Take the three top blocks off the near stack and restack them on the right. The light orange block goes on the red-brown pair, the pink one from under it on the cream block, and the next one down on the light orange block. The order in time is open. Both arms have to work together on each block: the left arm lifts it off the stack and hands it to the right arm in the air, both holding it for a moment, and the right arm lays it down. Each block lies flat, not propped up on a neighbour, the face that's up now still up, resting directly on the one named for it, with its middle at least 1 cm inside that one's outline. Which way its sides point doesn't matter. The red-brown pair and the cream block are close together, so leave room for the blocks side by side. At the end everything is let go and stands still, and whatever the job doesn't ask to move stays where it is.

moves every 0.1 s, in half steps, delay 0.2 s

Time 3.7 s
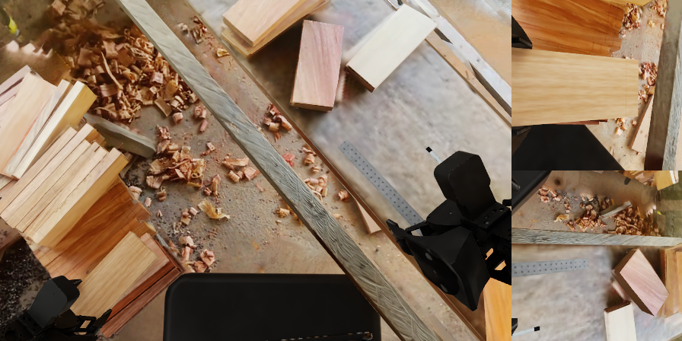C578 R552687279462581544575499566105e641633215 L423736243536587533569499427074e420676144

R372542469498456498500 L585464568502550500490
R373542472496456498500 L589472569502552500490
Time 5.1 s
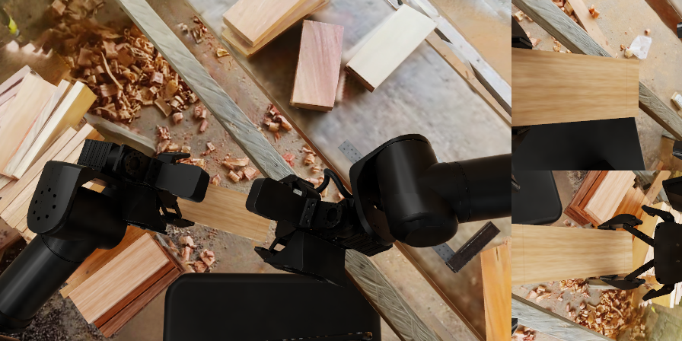C578 R502705276446582519532500595105e611632270 L474718285547587485469500405074e401681223

hold
hold
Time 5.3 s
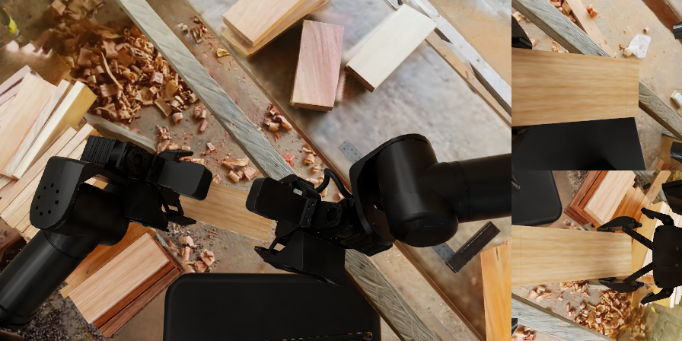C578 R502705276446582519532500595105e611632270 L474718285547587484469500405074e401681224

R486518503
R475538507
R472548505
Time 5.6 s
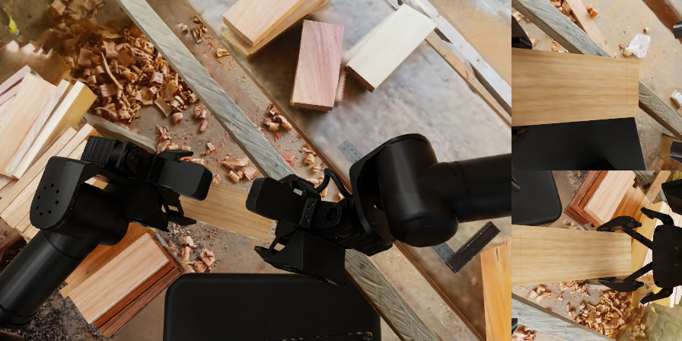C578 R501706276446582519532499595105e609633271 L474718285547587484469500405074e401681224

R472548505498498500500
R476540504
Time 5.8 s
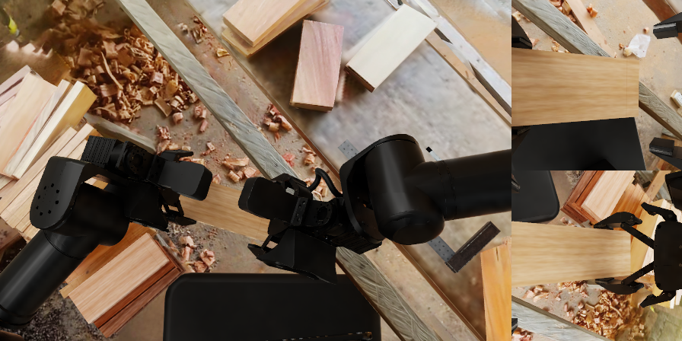C578 R498710277446582519532499595105e606636273 L474718285547587484469500405074e401681224

R480534504
R486524501
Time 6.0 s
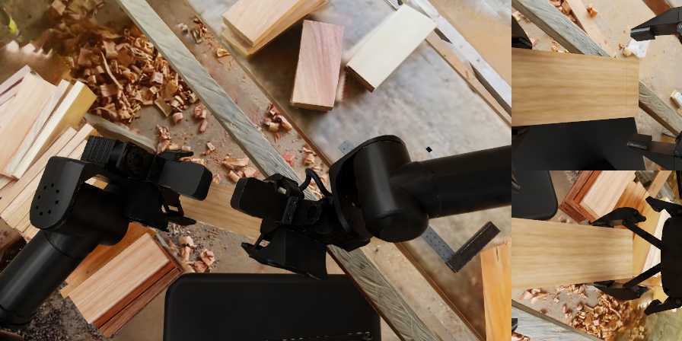C578 R495715278446582519531499595105e603638275 L474718285547587484469500405074e401681224

R490518501
R494508501500500500460
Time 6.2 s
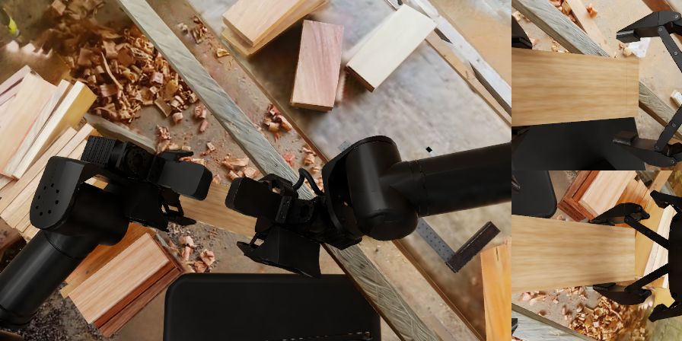C578 R494717279446582518531499595105e602640276 L474718285547587484469500405074e401681224

R498502498500500500460
R500500498500500500460
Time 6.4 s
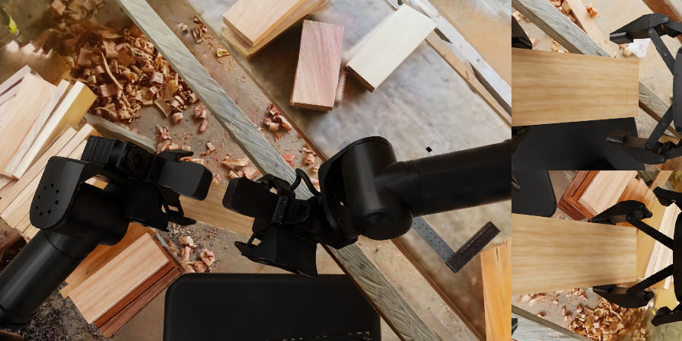C578 R493718279446582518531499595098e601641276 L474718285547587484469500405074e401681224

R500500498500500500460
R500500500500500500460
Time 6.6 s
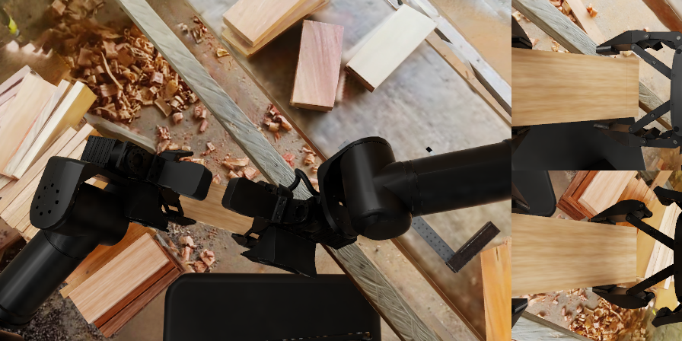C578 R493718279446582518531499595074e601641276 L474718285547587484469500405074e401681224

R500500500500500500460
R500500500500500500460
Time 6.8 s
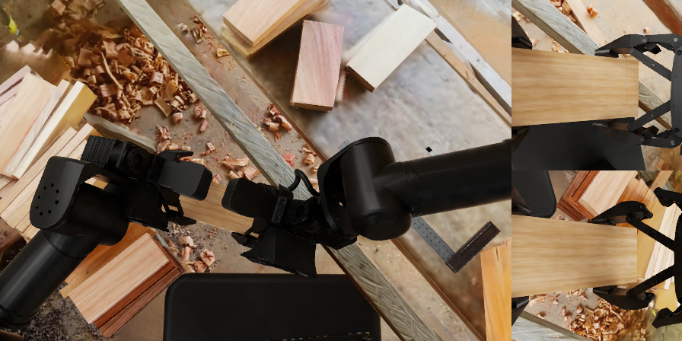C578 R493718279446582518531499595074e601641276 L474718285547587484469500405074e401681224

hold
hold
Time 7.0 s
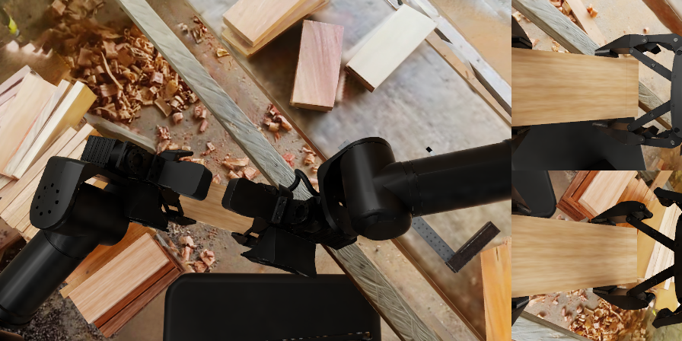C578 R493718279446582518531499595074e601641276 L474718285547587484469500405074e401681224

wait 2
L500498500500500500532
L500498500500500500532
L492488503500500500527
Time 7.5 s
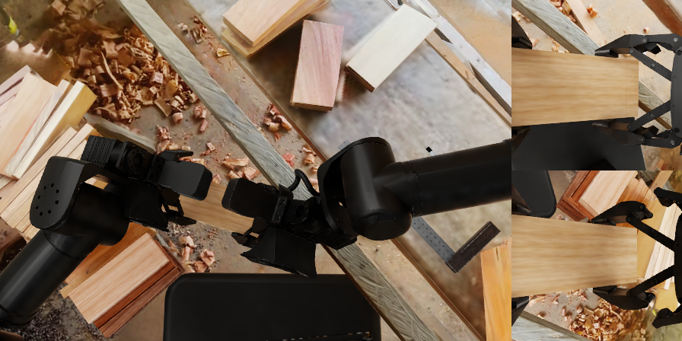C578 R493718278446582518531499595074e601641276 L474718285548587484469500405077e401681224

L485478508500500500510e477468510
L471458513e467452513
